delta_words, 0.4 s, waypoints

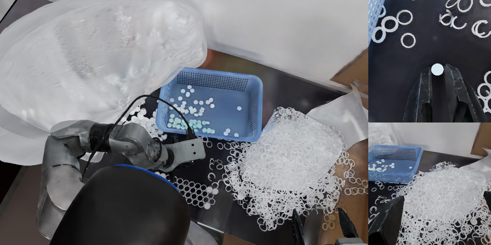R 263 573 10, -2 28 96, 100 1 2, 82. L 14 733 148, 54 84 10, 20 -1 -98, 10. Camera 753, 0 94 33, 100 0 0

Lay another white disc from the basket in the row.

R right 0 tipaway 0 L left 1 down 5 near 2 tipaway 0 close 10
